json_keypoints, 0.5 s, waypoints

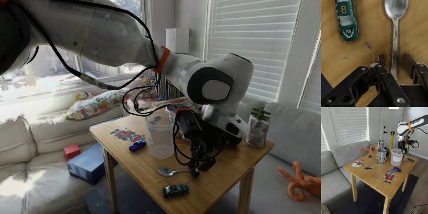R 512 -200 15, -22 18 -96, 64 77 0, 36. Camera 132 -453 413, 64 67 -39, 72 -70 -2
{"arm": {"points": [538.0, -221.2, 130.5, 494.4, -221.2, 15.3, 529.9, -178.4, 15.3]}}

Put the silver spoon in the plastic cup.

{"arm": {"points": [540.3, -220.6, 130.2, 498.2, -220.9, 14.6, 533.3, -179.0, 14.6]}}
